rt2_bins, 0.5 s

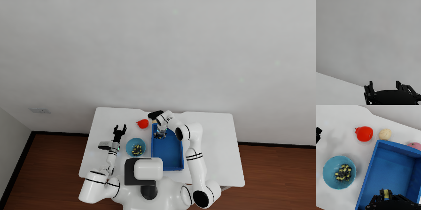R 384 -19 226, 9 6 -99, 40 -91 -2, 15. L 473 277 153, 100 -7 -6, -4 -93 36, 62. Camera -112 -36 1417, 53 4 -84, 8 -100 1

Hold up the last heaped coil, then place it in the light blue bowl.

0 125 144 165 128 133 147 255 128 128 128 128 128 128 0
